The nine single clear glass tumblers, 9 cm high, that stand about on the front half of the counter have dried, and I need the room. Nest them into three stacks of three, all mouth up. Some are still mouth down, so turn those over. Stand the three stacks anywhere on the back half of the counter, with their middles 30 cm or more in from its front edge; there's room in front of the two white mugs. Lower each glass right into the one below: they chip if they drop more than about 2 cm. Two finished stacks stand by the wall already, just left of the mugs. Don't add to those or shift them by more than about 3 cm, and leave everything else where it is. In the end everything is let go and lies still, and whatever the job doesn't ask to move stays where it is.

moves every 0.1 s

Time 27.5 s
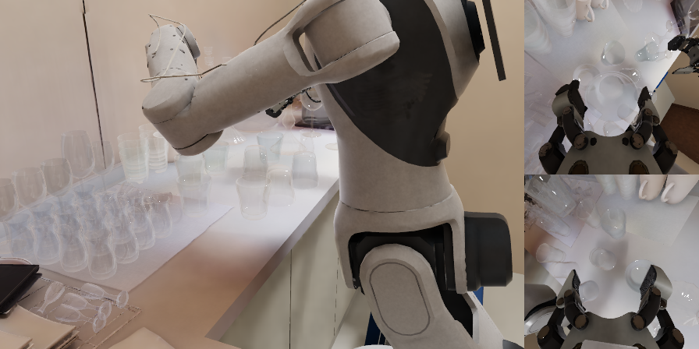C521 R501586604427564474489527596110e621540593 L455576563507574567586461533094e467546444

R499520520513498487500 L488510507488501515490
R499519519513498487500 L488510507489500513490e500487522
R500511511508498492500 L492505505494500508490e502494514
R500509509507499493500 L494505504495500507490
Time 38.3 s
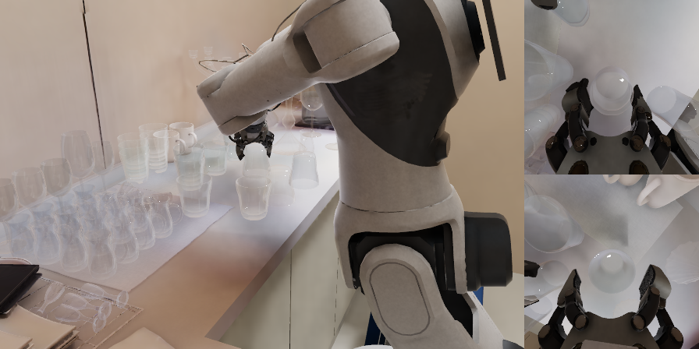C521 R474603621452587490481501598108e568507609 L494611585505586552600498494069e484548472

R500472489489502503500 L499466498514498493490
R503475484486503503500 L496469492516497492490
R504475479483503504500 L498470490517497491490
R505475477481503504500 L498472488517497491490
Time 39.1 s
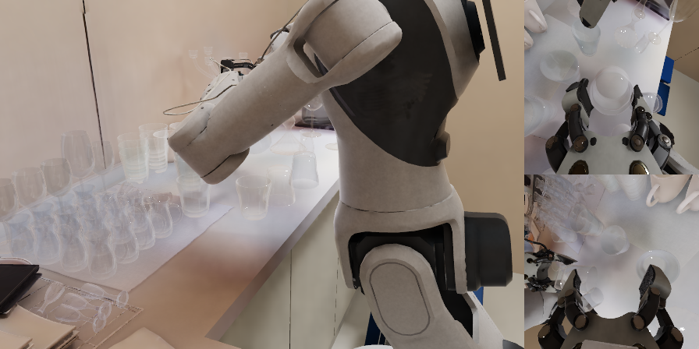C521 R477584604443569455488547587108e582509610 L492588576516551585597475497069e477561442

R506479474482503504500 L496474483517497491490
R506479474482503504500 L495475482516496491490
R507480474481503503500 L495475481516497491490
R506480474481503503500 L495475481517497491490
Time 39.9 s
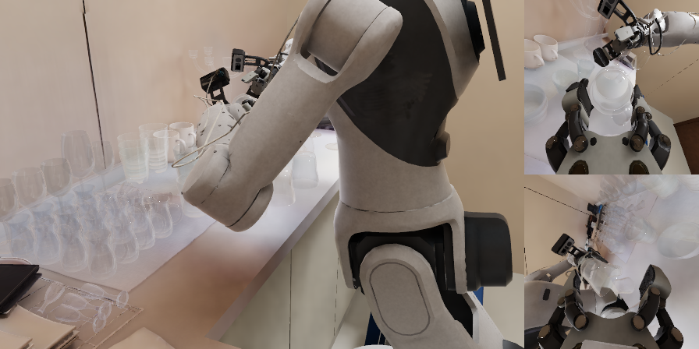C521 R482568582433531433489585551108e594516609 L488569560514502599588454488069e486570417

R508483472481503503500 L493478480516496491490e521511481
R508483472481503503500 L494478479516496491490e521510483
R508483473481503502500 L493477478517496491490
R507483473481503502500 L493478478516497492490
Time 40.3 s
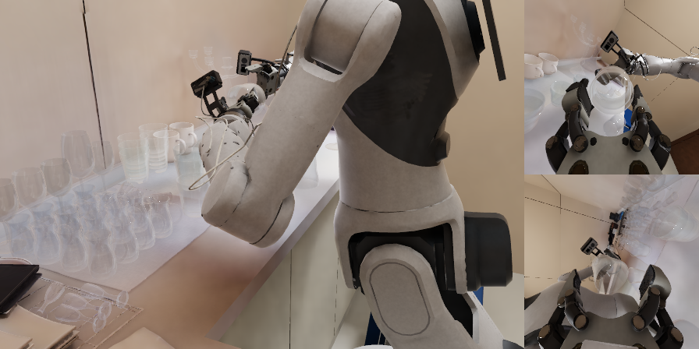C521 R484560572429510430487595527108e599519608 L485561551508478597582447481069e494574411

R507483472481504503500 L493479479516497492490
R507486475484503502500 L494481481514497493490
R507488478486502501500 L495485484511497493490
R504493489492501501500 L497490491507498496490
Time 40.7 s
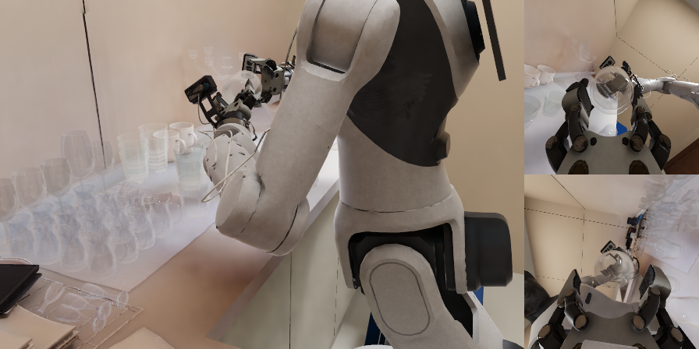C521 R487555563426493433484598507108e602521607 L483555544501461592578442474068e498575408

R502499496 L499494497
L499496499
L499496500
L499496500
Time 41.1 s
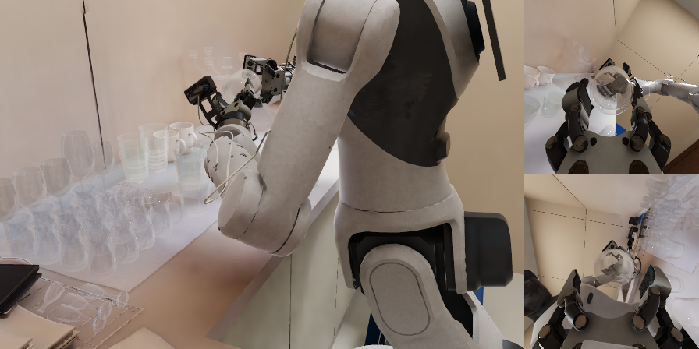C521 R487554562426492433484599506108e602521607 L483554543501459591577442474068e499575408

L500496500
L500497500
hold
hold
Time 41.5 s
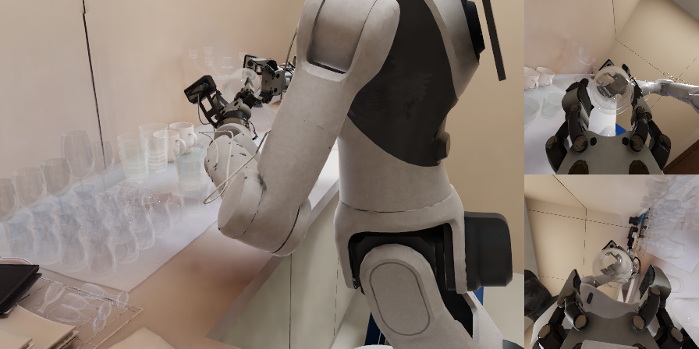C521 R487554562426492433484599505108e601521607 L483554543501459591577442473068e499575408

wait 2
R498500494
R495501487
R495501480
R495500477
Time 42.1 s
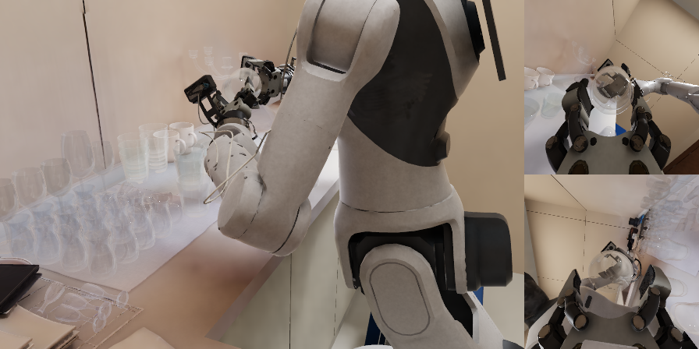C521 R484555558425492434484599506108e598520608 L483554543501459591577443473068e499575408

R496500481
R498500486
R500500493500499500460
R501500496500499500460
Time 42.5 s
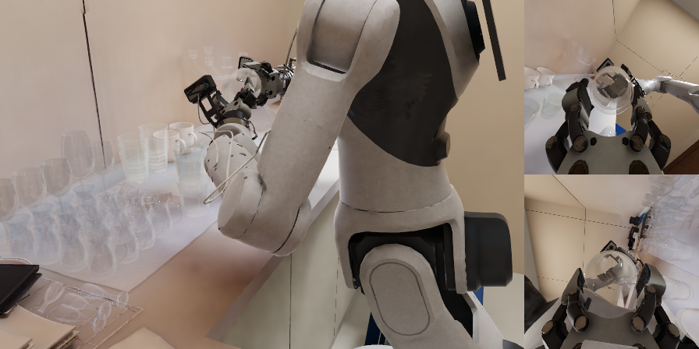C521 R483555554426491433484599505094e595518609 L483554543501459591577442474068e499575408

R501500498500500500468
R501501498501500500471
R501501498501499500471
R501501498501499499471
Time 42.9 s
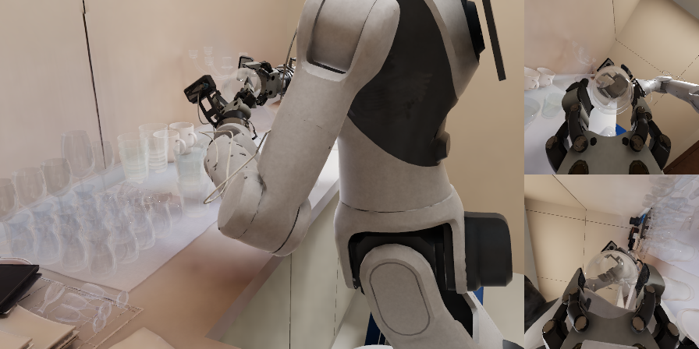C521 R483554554426491434484598505093e595518609 L483554543501459591578443474068e499575408

R501501498 L500500500500500500526
R501501498 L500500500500500500526
R501500498 L500501500500500500520
R500497499 L499503500499500500505
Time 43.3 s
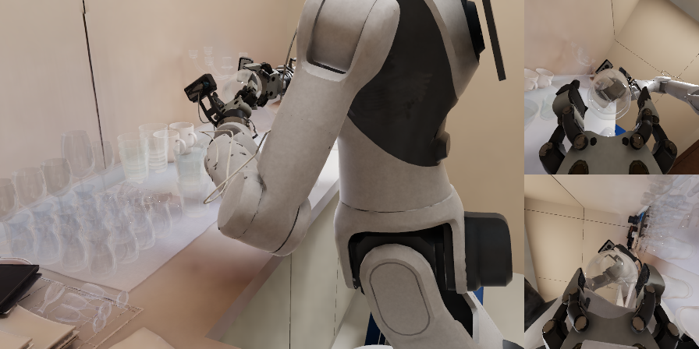C521 R484555553426493433485599506093e596518609 L483553543501458591577443473093e499575408

R500498500 L499503500
L500502500
L500502500
R501498506 L498502495
R503499511 L497501489
R504501521503500500490 L494501480498500501500
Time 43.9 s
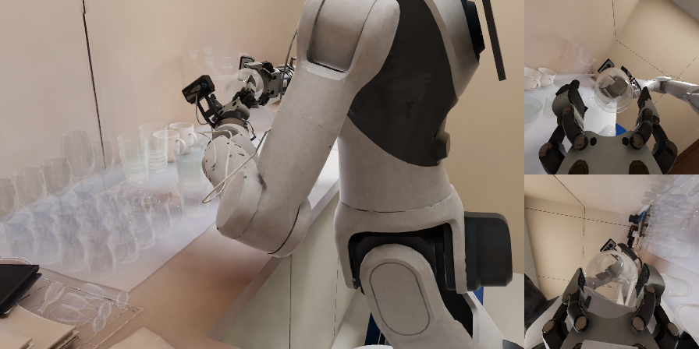C521 R485555555427493432485599507093e597519609 L482553540501459591578443474093e498574405

R504503528506499500490 L492501475497501502500
R500504532511498501490 L497507477492503506500
R497507531516497501490 L502513481487504509500
R496508529518496500490 L506516488485504510500
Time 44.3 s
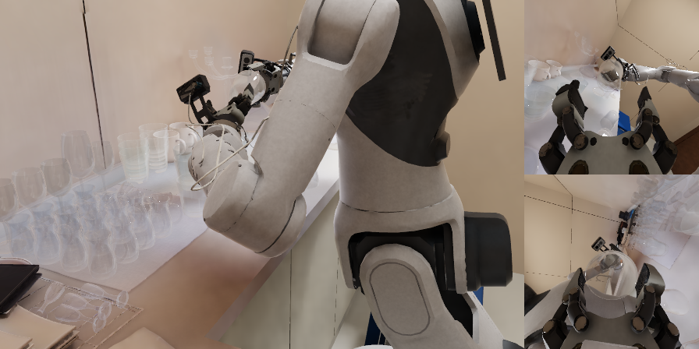C521 R486558566431506428484596523093e600519608 L481558532508473596582447478093e495567395

R495508528518496500490 L509518493485504510500
R494509528518496501490 L513519498486505510500
R494510528518495500490 L513519500486505510500e495493496
R493510527518495500490 L513518502485505510500
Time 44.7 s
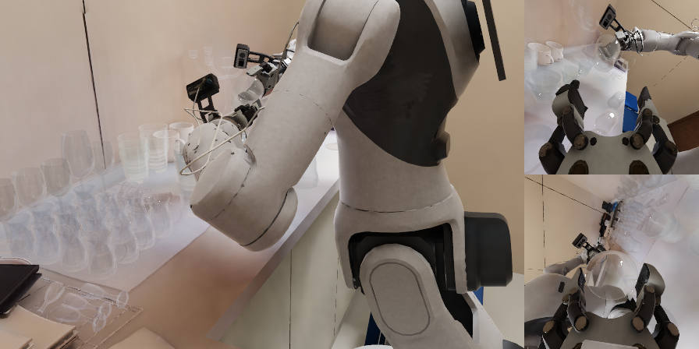C521 R485562577436525427481587546093e596516609 L486567531517497599588455484093e492563391

R492509527518495500490 L513517503485505510500
R493510526518495500490 L514517503486505510500
R493510526518495500490 L514518504486505510500
R493510526518495500490 L514518505485506510500
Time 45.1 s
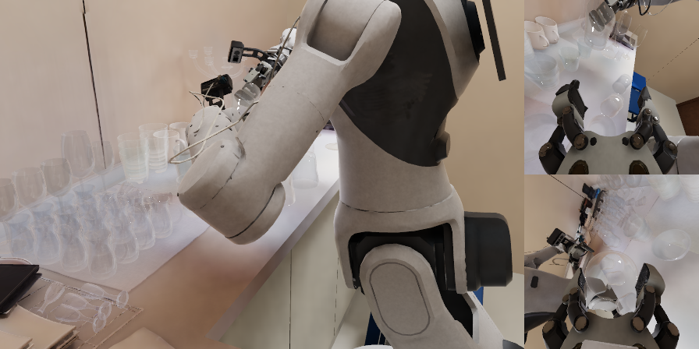C521 R482567587442544431477572565093e590512610 L491575533522522595592464487093e488561393

R493510527518495500490 L514516506486506510500
R493509526518495500490 L514515506486505510500
R492510526518495500490 L515516506486505510500
R491509526518495500490 L515515507486506510500
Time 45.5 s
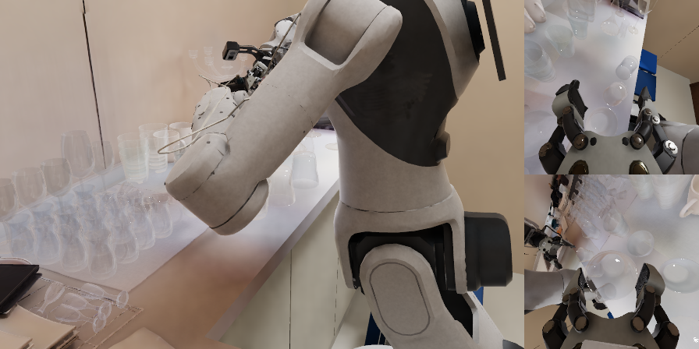C521 R480571597448561441471553580093e584508610 L497584535524545586596475487093e483561401

R491510526518496500490 L515516507486506510500e491506528
R492511525517495500490 L515515507486505510500e492507531
R493511525517495500490 L515516508486505510500
R492511525518495500490 L514516508486506510500
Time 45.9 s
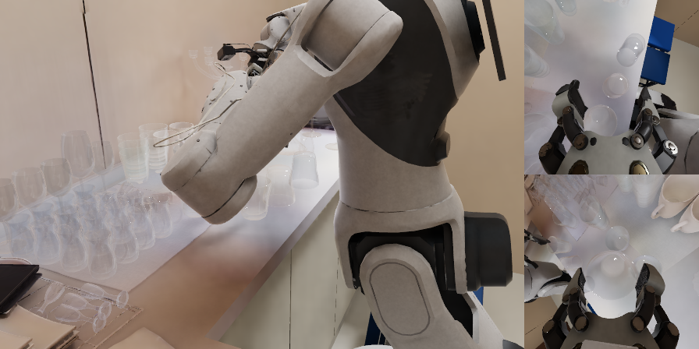C521 R478576608452575455465530589093e579505610 L502591537521566572598486484093e479563413

R492510523516495500490 L513515508487505509500
R494505514510497500490 L509509506492503506500
R495505512508498500490 L508508504493503505500
R495506514509498500490 L506510503492503506500
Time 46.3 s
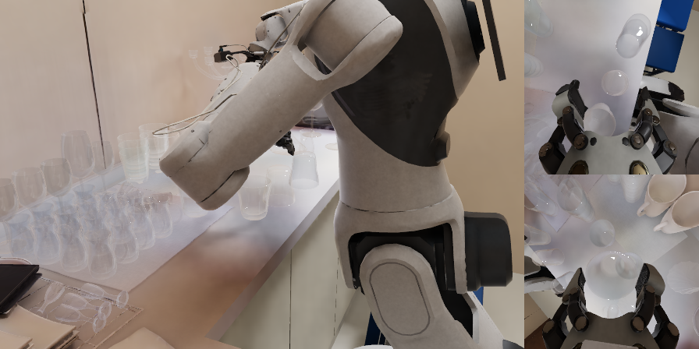C521 R476579614454582465460516590093e575504609 L506596539518577561598493481093e476562424

R496506514509498500490 L507508505493503505500
R496505511508498500490 L506507504494502504500
R497502506504500500490 L503504502497501502500
R497501505503500500490 L503503502497501502500
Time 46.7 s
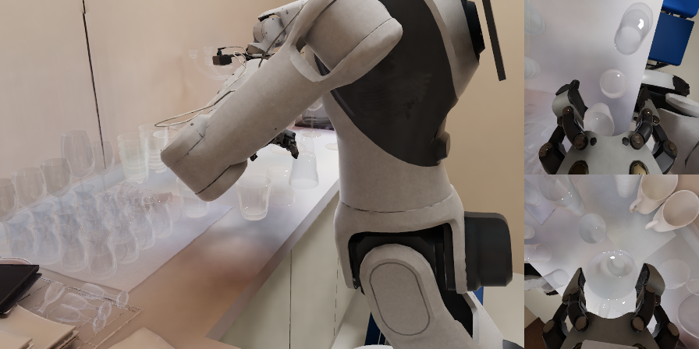C521 R475581617455585472458508590093e574504609 L508599541515582555598496479093e475562431

R497502507504499500490 L503504501496501503500
R497503508505499501490e498504501 L504504502496502503500
R497503507505499501490e499504501 L503505502496502503500e492490513
R497503506504499500490 L503505503496501503500e491488514
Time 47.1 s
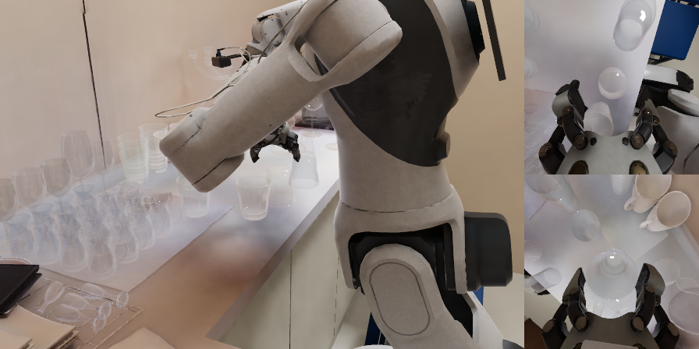C521 R474582620456587477456502590093e573504609 L509601541513586550597499477093e474560435

R498503504 L502503502498501502500
R498501503 L502501501
R499500502
hold
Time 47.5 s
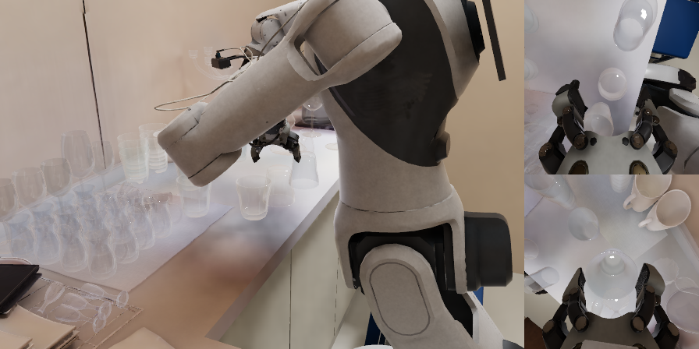C521 R474582620456587478456501590093e572504609 L509601542512587549597499477093e473558437

hold
R499510501 L502510499
R500520501 L503520499
R502528500 L503528499
R502528500 L501527499
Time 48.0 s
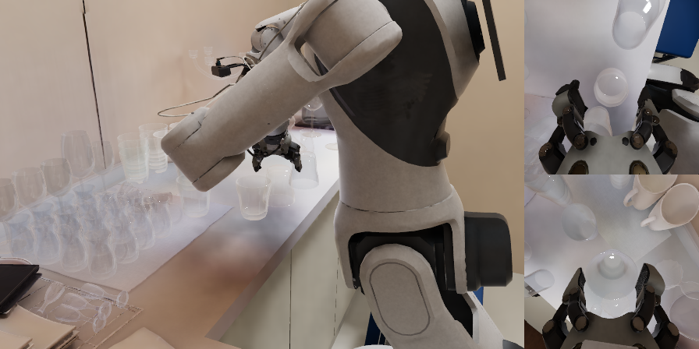C521 R474590620455587478456500590093e571506610 L510609542512587549597500477093e475560436

R502521501 L501520499
R501517501 L500512499
R500515501 L500507500
R501514500 L500505500
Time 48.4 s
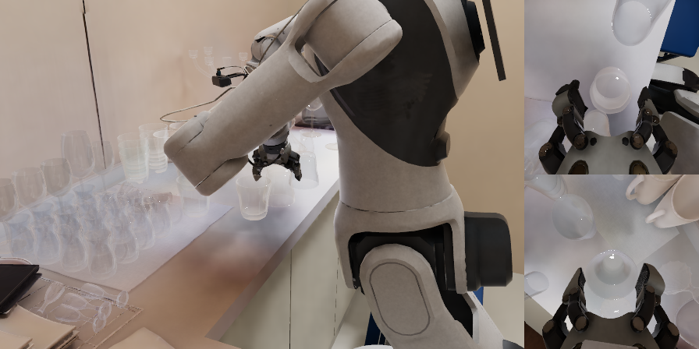C521 R474596620456587477456501590093e569509610 L510614541512587548597499477093e476562435

R501511501 L500504500
R500509501 L500504500
R500508501 L500504500
R500508501 L500503500500500500460
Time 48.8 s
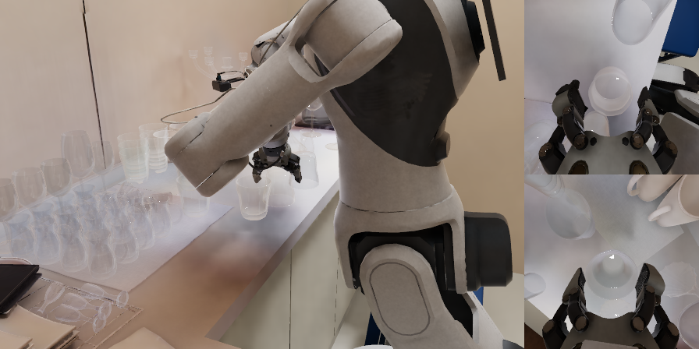C521 R474600620456587477456501590093e567510610 L510615541512587548597499477087e476562435

R501508501 L500501501500500500460
R501508501 L501501501500500500468
R501505501 L501501501500500500480
R501503501 L500500500500500500480
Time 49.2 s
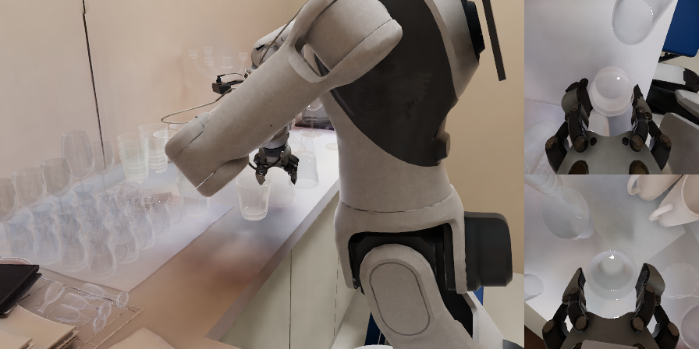C521 R474601620455587477456500590093e567510610 L510615541512587548597499477069e476562435

R501503501 L500500500500500500480
R501503501
R502502500
R502502500
R502502501
R502502500
R502502500
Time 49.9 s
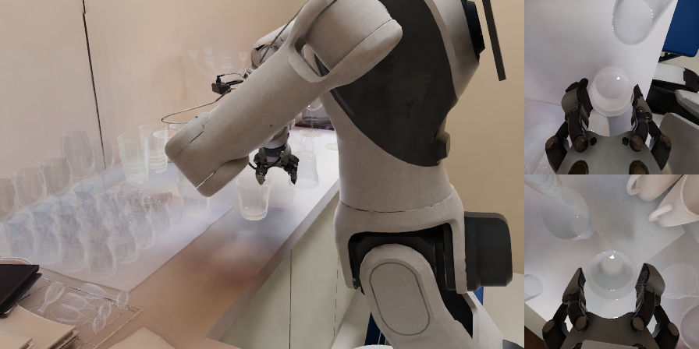C521 R473601621455587478456500590093e567510609 L510615541512587548597499477069e476562435

R502502500500500500516 L500492500
R502502500500500500516 L500484500
R502499500500500500513 L498474503506499496490
R499494500 L496469505510498492490
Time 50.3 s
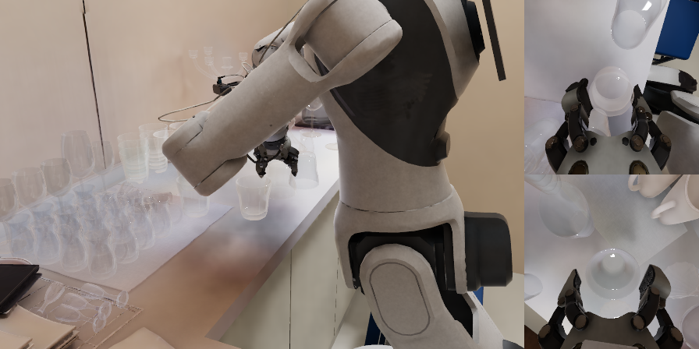C521 R474602621456587478456500590107e567510610 L510609542515584552597496477069e475561433

R498483500 L493470505511497490490
R499474500499501501500 L492470507512497490490
R497467499491503503500 L490472508512497489490
R497465498485505504500 L489473508512497489490
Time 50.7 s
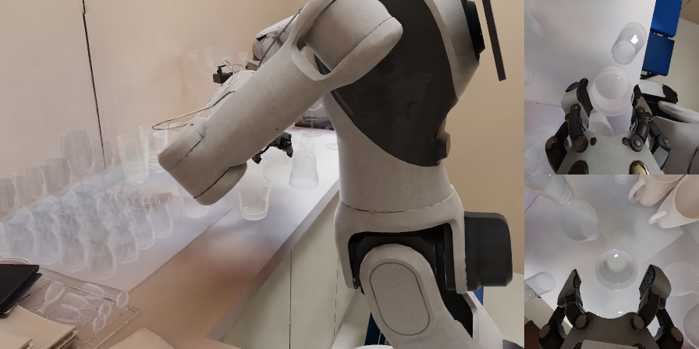C521 R475593619454584471458508590107e570509610 L507597544526571565597484479069e476562425

R498466501484507505500 L487473508512496489490
R499467500483507506500 L487473508512496489490e508507486
R500468499483507505500 L486474509512497490490e509508489
R500468497483507505500 L486475509512497489490
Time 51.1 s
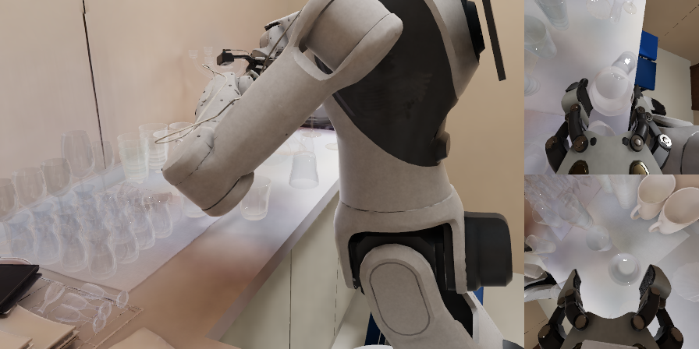C521 R475580618446572456466529589107e574509610 L503587548533555577594473479069e479564420

R500468495483507505500 L485475509512496489490
R501469494483507505500 L485475509512496489490
R502470492483507505500 L485475509512497489490
R503472488483506505500 L484476510511497489490
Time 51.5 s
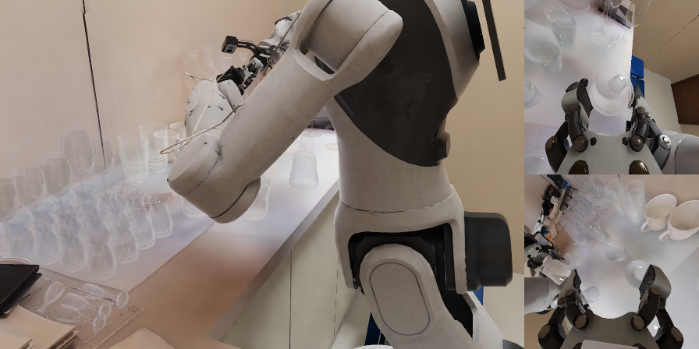C521 R475568615437555446472549582107e579510610 L497577551537535586590461478069e481566418

R503473486483506505500 L484476510511496489490
R503473485482506505500e524513500 L485474510512496489490
R504474483482506506500e526515499 L485475510512497489490
R505476481482507506500 L484475511512497489490
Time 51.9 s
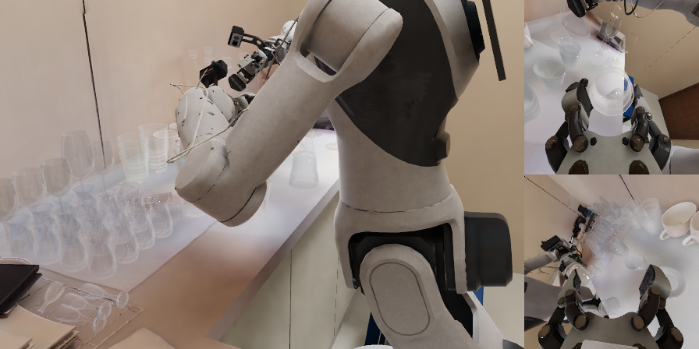C521 R477558608429536440475567570107e588514610 L491568555537515592584451475069e483568419

R506478479482507505500 L483475511512497489490
R505476479482506505500 L484475510513497489490e511510512
R505479478482506505500 L484476510512496489490e512511513
R505481477482507506500 L483476510512496488490
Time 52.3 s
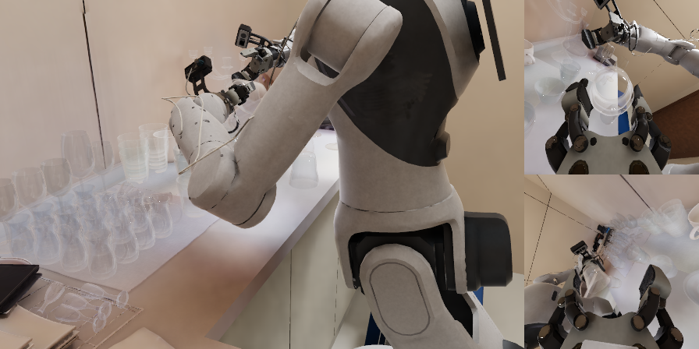C521 R479551599421515440476582552107e598518608 L485558559533493594576443469069e487572423

R506483475482507506500 L483475510513497489490
R507486475482506505500 L484477510512497490490
R505492484489503503500 L490484506507498493490
R504495487491503502500 L491486505506499494490
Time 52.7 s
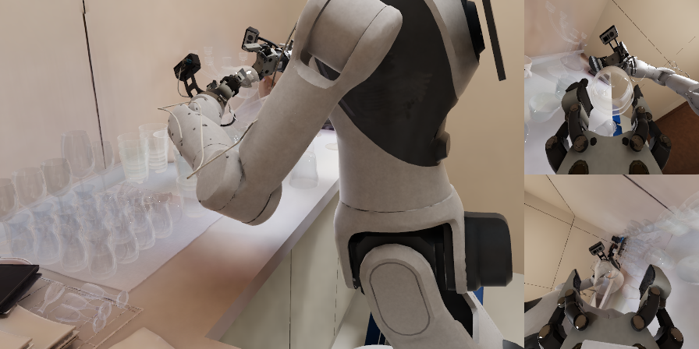C521 R481547591417499445475590537107e605522606 L480552562528478593570439464069e489574429

R503493487490504502500 L490485505507498494490
R505495485490503502500 L490485505507498495490
R503495489492503502500 L493487504506499495490
R503497492494503502500 L493490504505499496490
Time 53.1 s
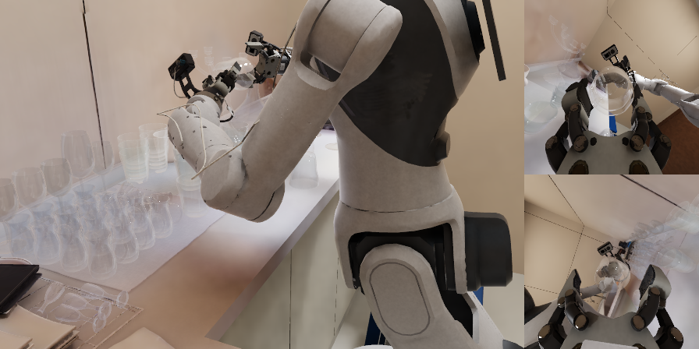C521 R482545586414491449474593527107e608524605 L476548564525469592566437460069e490574432

R502497493495502502500 L494490502504499497490
R502498493495502502500 L495490502503499497490
R502497493495502501500 L495490502504499497490
R502497493495501501500 L495491502504499498490
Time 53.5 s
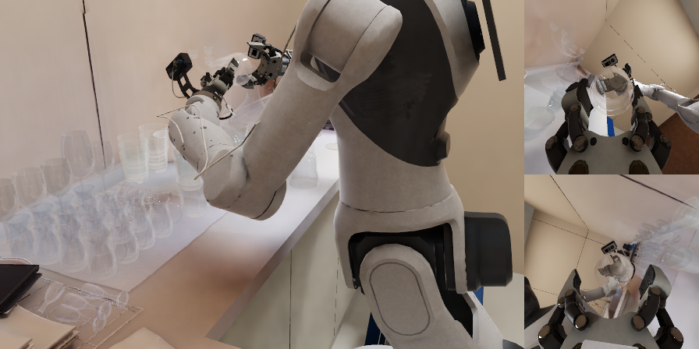C521 R483545583413486452473594521107e609524604 L475546565522464591564436459069e491575434

R501497496496501502500 L495492502503499498490
R500498498 L497493501
R500499499 L498494500
L498494499
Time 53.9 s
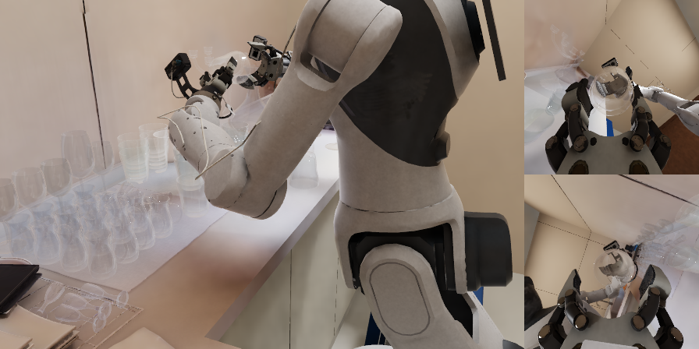C521 R483545582413484453472594519107e610524604 L474545565522463590564435458069e491575435

L499494499
R499498500 L499495499
L499495499
L499497500
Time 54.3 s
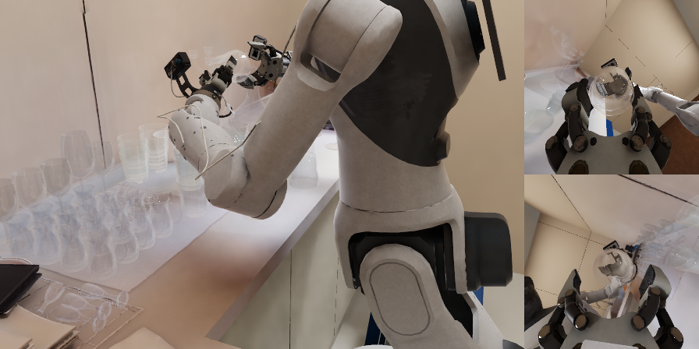C521 R483544582413484453472594519107e609524604 L474544565521462590564435458069e491575435

L499498500
hold
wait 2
R496500495
R492501489
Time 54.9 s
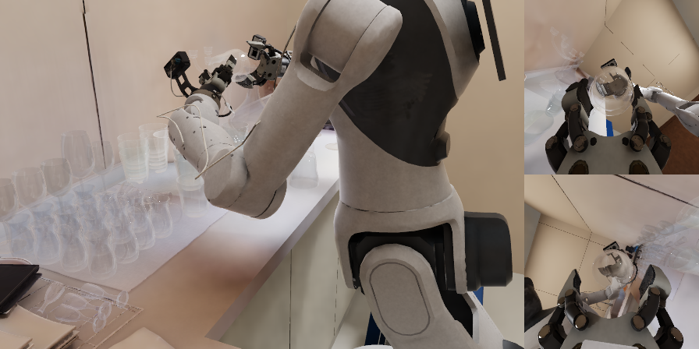C521 R482544581413483454472594519108e608524605 L474544565521462590564436458069e491575435

R490502483
R489502481
R492501484
R495501488
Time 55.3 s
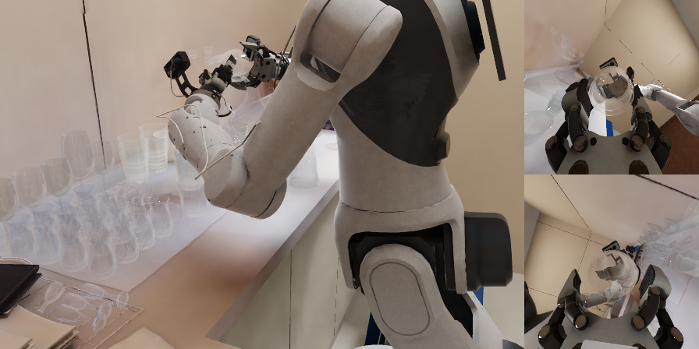C521 R478544575413483454471594519108e604522606 L474544565521462590564436458069e491575435

R497502494500500499460
R499502497500500499460
R501502499500500499468
R501501499500500500471
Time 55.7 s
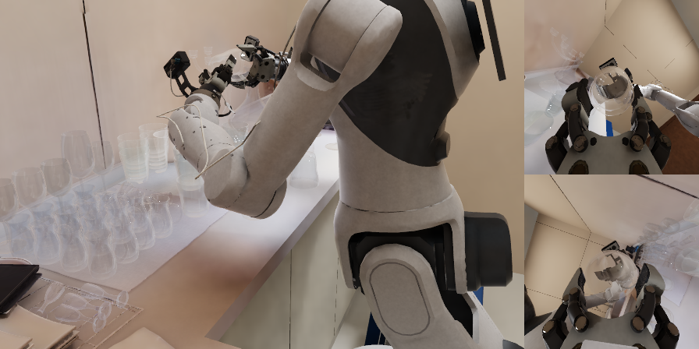C521 R477544575413483454472594519093e603522607 L474544565521462590564436457069e491575435

R501501499500500500471
R501501499500499500471
L500500500500500500526
L500500500500500500526
